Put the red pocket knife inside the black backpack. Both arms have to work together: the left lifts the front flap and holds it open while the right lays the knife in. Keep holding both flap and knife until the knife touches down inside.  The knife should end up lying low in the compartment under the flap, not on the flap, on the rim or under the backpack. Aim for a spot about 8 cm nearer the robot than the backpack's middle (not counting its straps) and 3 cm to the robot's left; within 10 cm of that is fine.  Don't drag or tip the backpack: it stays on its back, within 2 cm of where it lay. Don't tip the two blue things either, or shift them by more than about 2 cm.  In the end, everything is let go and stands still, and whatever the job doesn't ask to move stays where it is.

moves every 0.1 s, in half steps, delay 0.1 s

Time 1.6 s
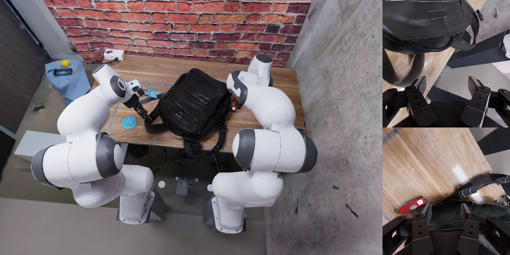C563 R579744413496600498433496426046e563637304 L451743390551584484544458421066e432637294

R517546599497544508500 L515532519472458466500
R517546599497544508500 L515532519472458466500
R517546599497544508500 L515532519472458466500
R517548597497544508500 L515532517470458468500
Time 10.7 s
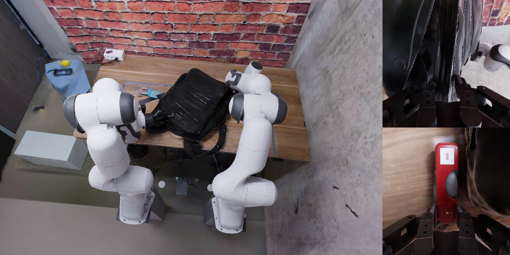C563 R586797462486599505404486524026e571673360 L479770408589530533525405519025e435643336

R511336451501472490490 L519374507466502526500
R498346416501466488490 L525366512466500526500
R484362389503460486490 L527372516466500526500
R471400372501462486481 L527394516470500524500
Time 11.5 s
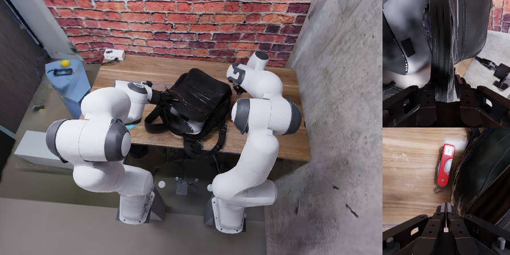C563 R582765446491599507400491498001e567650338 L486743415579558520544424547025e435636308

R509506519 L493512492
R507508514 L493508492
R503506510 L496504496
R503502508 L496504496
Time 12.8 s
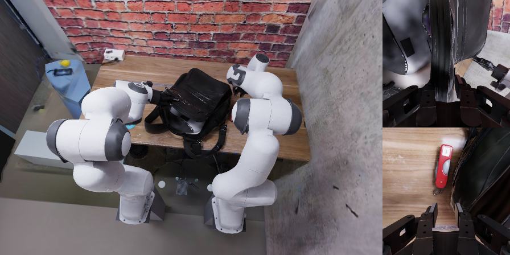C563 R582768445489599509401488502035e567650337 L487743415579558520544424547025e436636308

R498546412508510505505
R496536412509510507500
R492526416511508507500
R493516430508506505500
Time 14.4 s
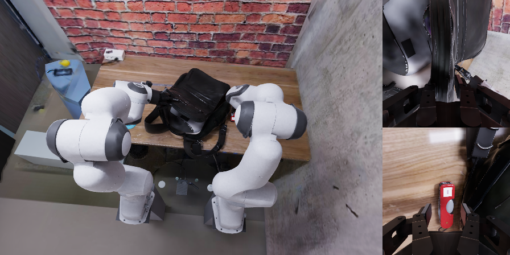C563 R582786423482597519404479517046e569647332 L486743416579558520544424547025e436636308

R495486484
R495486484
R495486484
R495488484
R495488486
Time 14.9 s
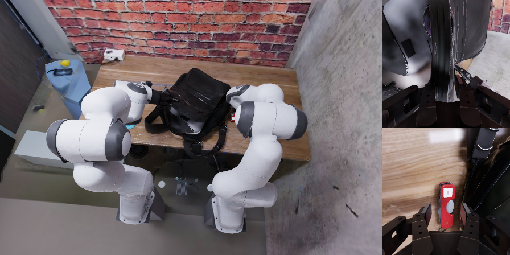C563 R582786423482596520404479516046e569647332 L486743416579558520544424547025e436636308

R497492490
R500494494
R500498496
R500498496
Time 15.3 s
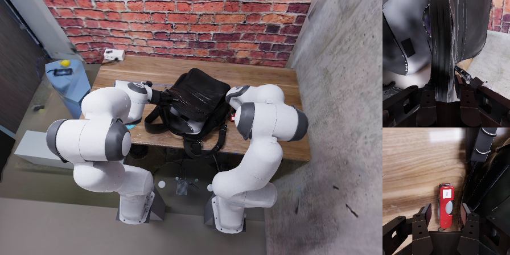C563 R581784422482596520403479516046e568646330 L486743415579558520544424547025e436636308

R500498496
hold
hold
hold
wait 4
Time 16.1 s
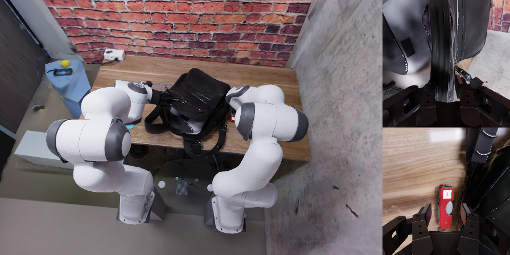C563 R581784421483596520403479515046e568645330 L486743415579558520544423547025e436636308

hold
hold
R498514502
R496528504
R493548509500502498500
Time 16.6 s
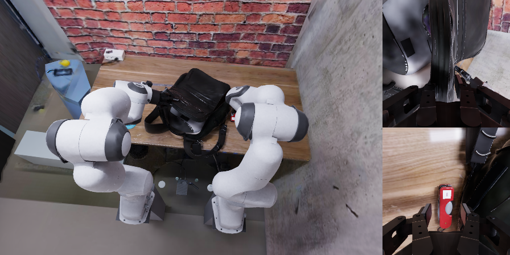C563 R581784421482596521403479515046e568645330 L486743415579558520544423547025e436636308

R493564513
R493572515
R495560514
R499552518
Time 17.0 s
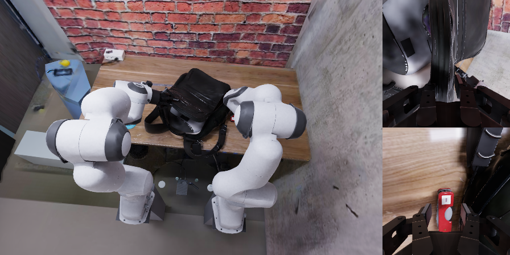C563 R579790420484596521403480516046e568647333 L486743415579558520544423547025e436636308

R500544524
R500538528
R500538528
R500538526
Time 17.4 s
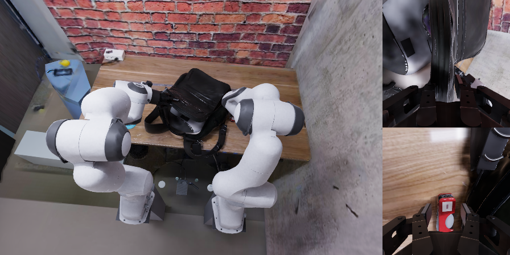C563 R579794420484596521403480516046e569650337 L486743415579558520544424547025e436636308

R500534524
R500534524
R500534524
R500530524
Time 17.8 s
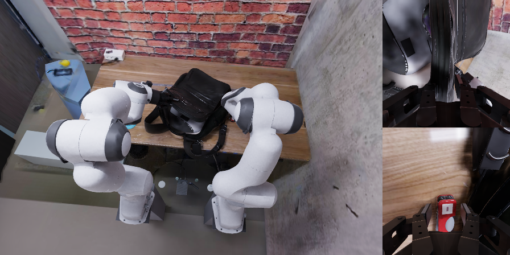C563 R579797421484596521403480516046e570651339 L486743415579558520544424547025e436636308

R502526522
R502522522
R501518520
R501518520
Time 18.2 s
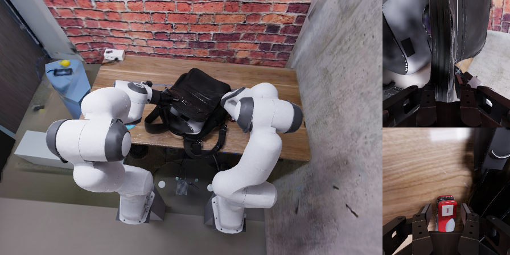C563 R578798422484596521403480516046e570652340 L486743415579558520544424547025e436636308

R501518520
R501518520
R501516520500500500460
R501516520498500500460
R501516516498500500460
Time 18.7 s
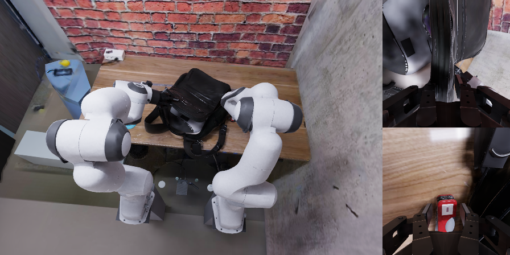C563 R578798422484596521403480516037e570652340 L486743415579558520544424547025e436636308

R501514512498500500470
R501514510498500500470
R501514510498500500470
R501514510
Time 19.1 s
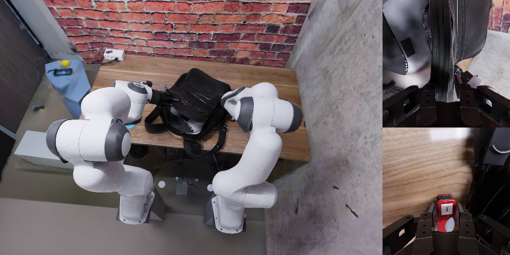C563 R579798423484596521403480516030e570653341 L486743415579558520544424547025e436636308

R501514510
R501514510
R501514508
R500514504
R500514502
R500514500
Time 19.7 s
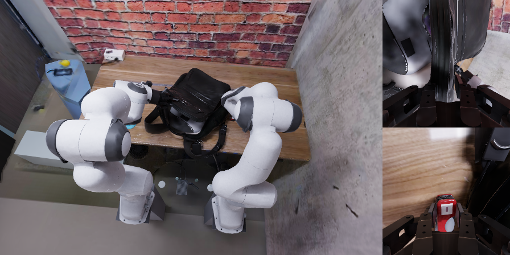C563 R579798424484596522403480516030e570653341 L486743415579558520544424547025e436636308

R500514500
R500514500498500500514
R500514500498500500508
R500514500498500500508
R500512500
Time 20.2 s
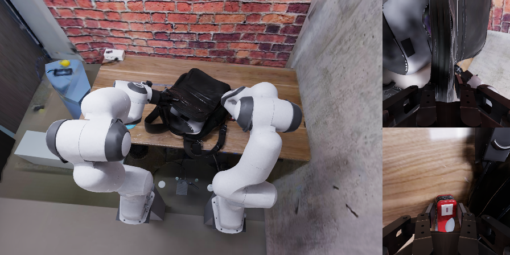C563 R579799424484596521403480516038e571653342 L486743415579558520544424547025e436636308

R500506504
R500500504
R500500504
R500500504
R500500504500500500461
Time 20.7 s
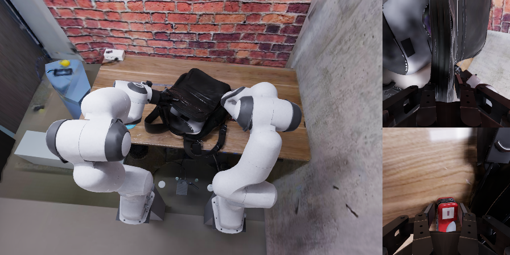C563 R579800423484596521403480516038e571654342 L486743415579558520544424547025e436636308

R500500504500500500461
R500500504500500500464
R500500500
R500500500
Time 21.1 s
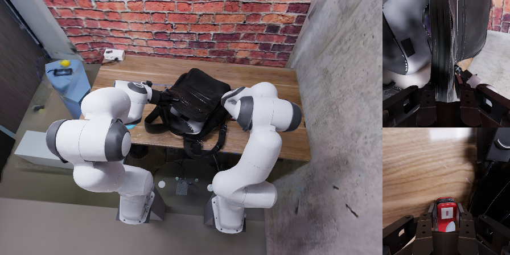C563 R579800424484596521403480516031e571654342 L486743415579558520544424547025e436636308

hold
R500500500500500500514
R502490498500500500469 L502490502492500507500
R504482496500498500469 L504478504485502513500
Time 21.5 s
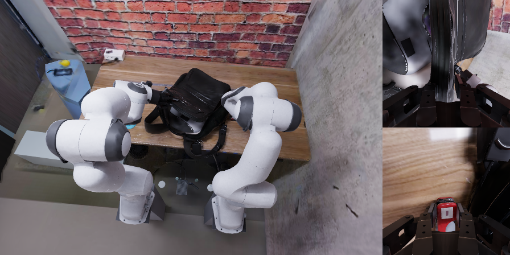C563 R579800424484596521403480516033e571654342 L486743415579558520544424547025e436636308

R511458487500496498464 L518456523477500520500
R517436479500494498469 L535436542473498522500
R520412469500492496469 L546434553473498522500
R517390459500490496469 L552442556473500520500
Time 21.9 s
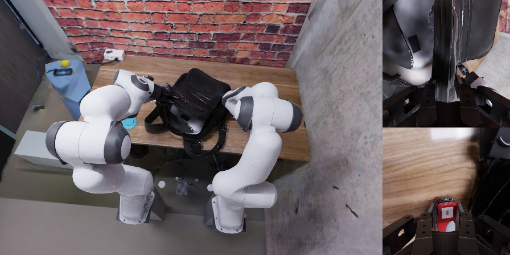C563 R581798424484596521403481515031e570652340 L487737417572569512552436556025e436636306

R513384451498490496490 L548456553473500516500
R502382438498488496490 L548474555473502516500
R493386428498486494490 L548486561471502516500
R489394423497484492490 L553490564471502516500
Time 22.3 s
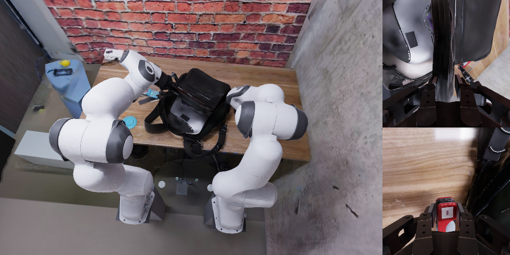C563 R584784422485597521402483509031e569646330 L492727423564577505557448564025e438636309

R476402413497478488490 L557494570469504516500
R467410406499474486490 L559496574469504516500
R463420406499474488490 L557500572471504514500
R455430401499472486490 L557504570475504514500
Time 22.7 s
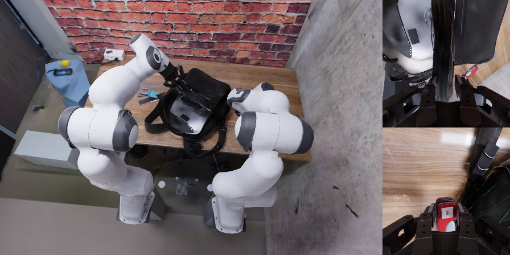C563 R582772415488597520401488496031e566640316 L497723429556583495561463570025e440638319

R449438397499468484490 L555508566475504514500
R453450409499472486490 L550512553481504509500
R445458408499470484490 L543514543484504507500
R443464404499468482490 L538518533486504505500
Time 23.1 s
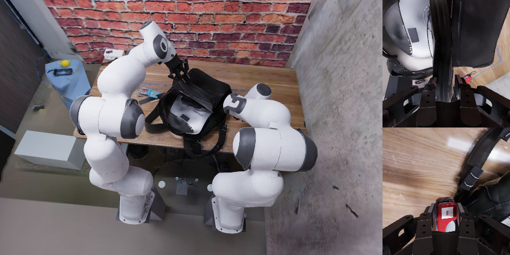C563 R576765405491598518402494481031e562637302 L501721437550585487562475574025e443641330

R452472415499472484490 L532518524488504503500
R448472411501470484490 L527516518492504503500
R447472407501466482490 L525518512494506500500
R456474417501470484490 L525518508494506500500
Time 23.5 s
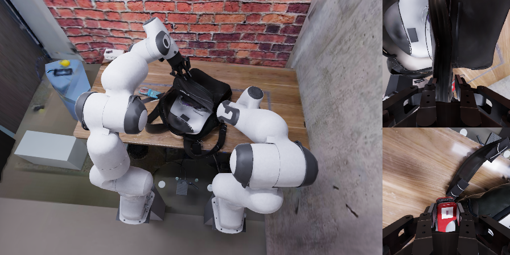C563 R568762397495598517406501466031e559636290 L502721439549586484562478575025e444643334

R452474415503468482490 L525518506496506500500
R448472413503466480490 L525518506496506498500
R454476423503470482490 L525518506496504498500
R447476428503470482490 L525518506496504498500
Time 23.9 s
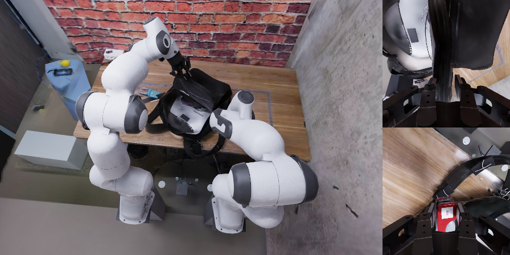C563 R559759389498599517413507451031e557637279 L502721439548586484563479575025e444643335

R441478434503468480490 L525518506496504498500
R442480440501470480490 L525518506496504498500
R435482456503474482490 L525518506496504498500
R434484471503478484490 L523516506496504498500
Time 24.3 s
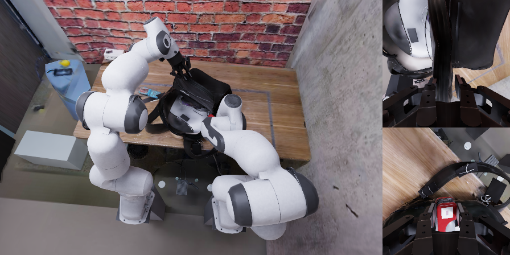C563 R547756383502598517423512438031e556639270 L503721439548586484563479575025e444643335

R433486483503482484490 L517512507
R432488501501486486490 L510504505
R431488517499492488490 L504498502
R432494531499496490490 L502494500
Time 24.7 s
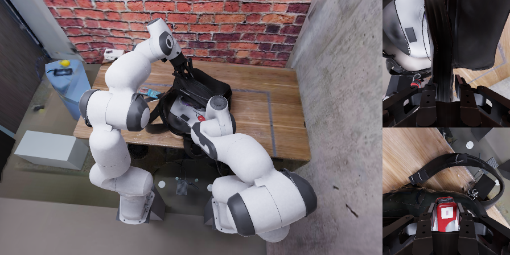C563 R535754382504598520431517430031e555640268 L505724440548586482564480574025e445644338

R433502543497498490490 L502494498
R433508551495502492490 L502494498
R436510557496504494490 L502496498
R438510563496504494490 L502496498
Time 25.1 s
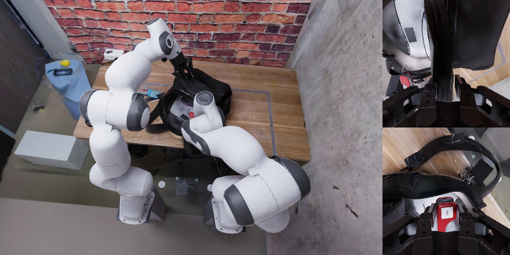C563 R522753388505598521433519428031e553638276 L505724441548586482564480574025e445645338

R441510566498504494490 L500496498
R443508566498504494490 L502496498
R445522566498504494490 L500496498
R452532562498504494490 L500496498
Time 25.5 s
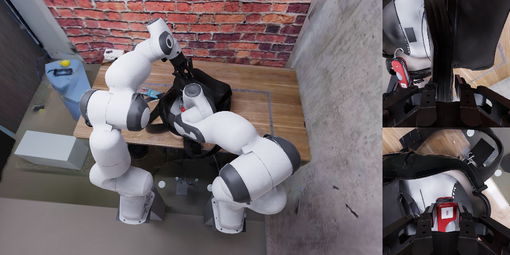C563 R512754396506598520434519428031e551637289 L505724441548586482564480574025e445645338

R462538555498504496490 L502496498
R475532542498504496490 L502496498
R484532535 L502496498498500498475
R494528526502504496490 L500496498498500498475
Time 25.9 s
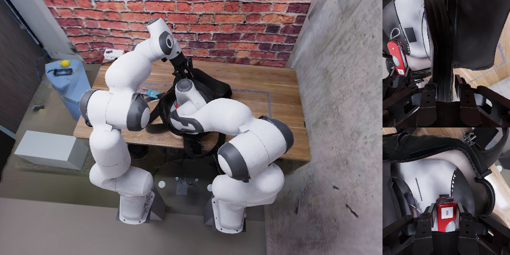C563 R504759404506598518434517427031e550638305 L505724441548586482564480574024e445645338

R498526522504504496490 L500496498498500498477
R501524518504504496490 L502498498500502498485
R501520514504504496490 L502498498500502498486
R503516514504502496490 L502498498500502498486
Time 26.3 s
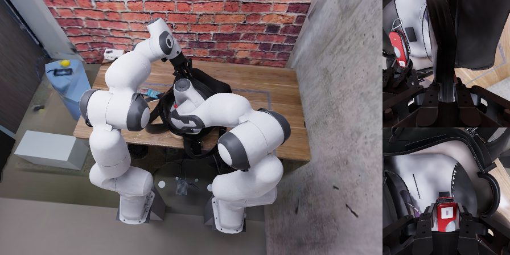C563 R502763407506598517433517428031e551639313 L505724440548586482564480574014e445645338

R505514514504502496490 L502500498
R505514514504502496490 L502502498
R507514512504502496490 L502504498
R509508509506502496490 L502504498
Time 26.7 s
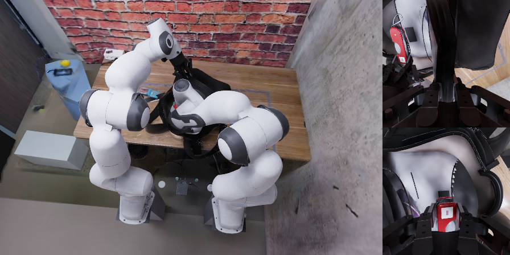C563 R501766409506598517433517428031e551640316 L505724440548586482564480574014e445645338

R511504507506502496490 L502504498
R513500507506502496490 L502504498
R512496505506504496490 L502504498
R512496505504504496490 L502504498
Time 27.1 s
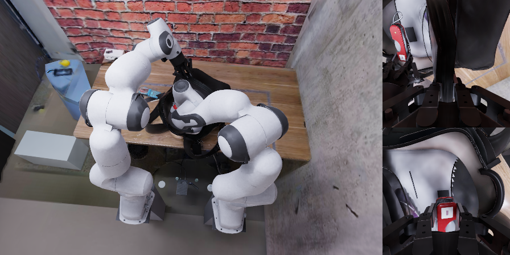C563 R501767409506598517433516427031e552641318 L505724440548586482564480574014e445645338

R512496505504502496490 L502504498
R514498505504502494490 L502504498
R514498503504502494490 L502504500
R514498503504502494490 L502504500
R514498503504502494490 L502504500
R514498503504502494490 L502504500
R514498503504502494490 L502504500
R512498501 L502504500
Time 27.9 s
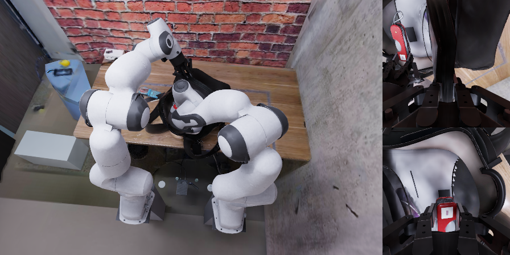C563 R501767409506598518433517428031e552641318 L505724440548586482564480574014e445645338

R510498499 L502504500
R508498497 L502504500
R506498498 L502504500
R504498498 L502504500
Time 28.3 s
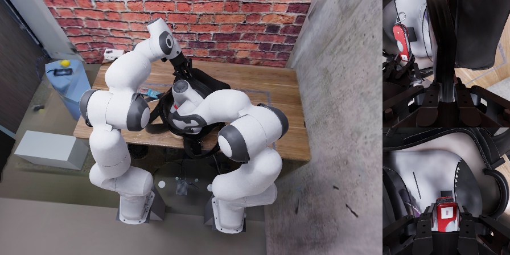C563 R502767410508598519433519428031e552641318 L505724440548586482564480574014e445645338

R502498498 L502504500
L502504500
L502504500
L502504500
L502504500
L502504500
L502504500
L502504500
R502502500 L502504500
R502508502 L502504500
R502512502 L502504500
R502518502 L502504500
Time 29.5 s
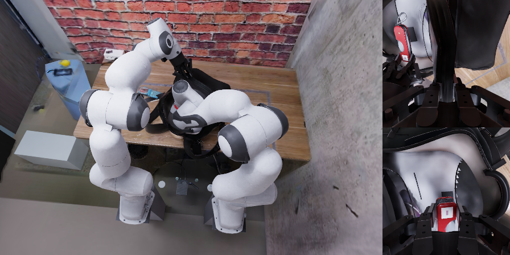C563 R502767410509598519433520429031e552641318 L505724440548586481564480574014e445645338

R502524502 L502504500
R502528502 L502504500
R500532504 L502504500
R500532506 L502504500
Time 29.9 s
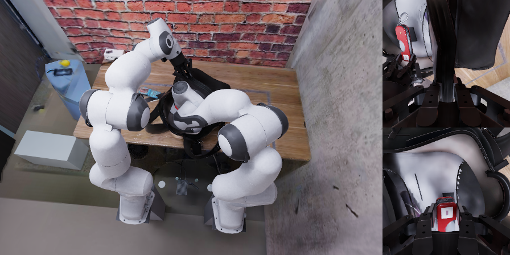C563 R503768410510598519433521429031e552641319 L505724440548586481564480574014e445645338

R496530506 L502504500
R495530508 L502504500
R493530509500500506490 L502504500
R491530511500500506490 L502504500
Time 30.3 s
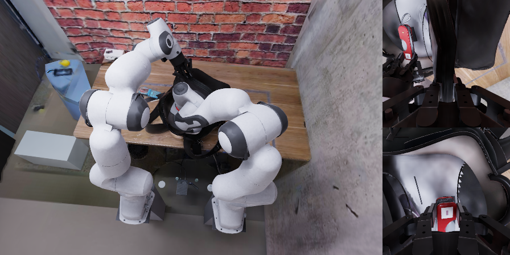C563 R504771410511598519433521429031e552642321 L505724440548586481564480574014e445645338

R491530511500500506490 L502504500
R489530511500498506490 L502504500
R489528509500498506490 L502504500
R487530509500498506490 L502504500
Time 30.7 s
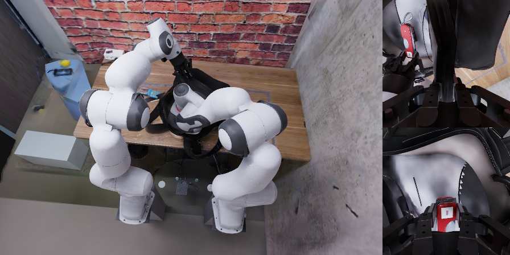C563 R505774411511598519433521429031e553643323 L505724440548586481564480574014e445645338

R487530509500500506490 L502504500
R487530509500500506490 L502504500
R487530511498500506490 L502504500
R487530511498498506490 L502504500
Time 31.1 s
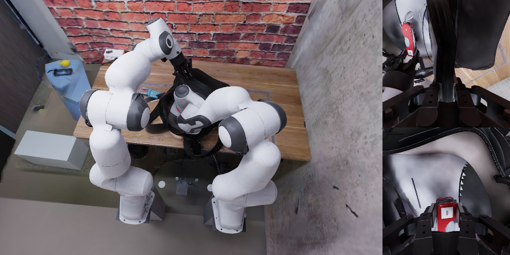C563 R505776411511598519433521429031e553643326 L505724440548586481564480574014e445645338

R487528513 L502504500
R487530513 L502504500
R487530513 L502504500
R485530511 L502504500
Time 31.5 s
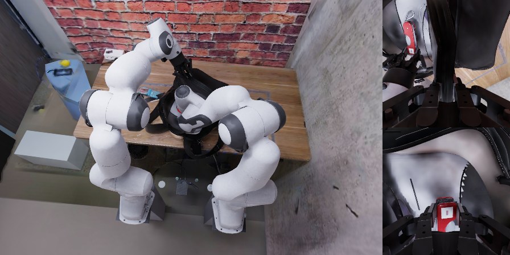C563 R506779412510598519433521429031e553645328 L505724440548586481564480574014e445645338

R485530511 L502504500
R485530511 L502504500
R485530511 L502504500
R487530511 L502504500
